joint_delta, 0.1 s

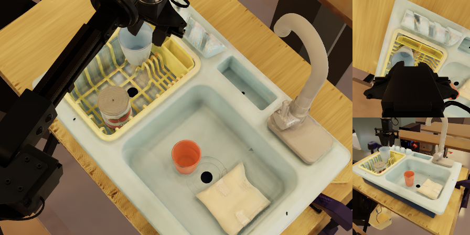R joints 17 13 -12 5 86 -5, 348 119 149, -2 10 -100, 35 -93 -10, 24. Camera 123 -168 733, 26 27 -93, 72 -70 0

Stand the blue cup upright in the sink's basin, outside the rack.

R497501507500496496499
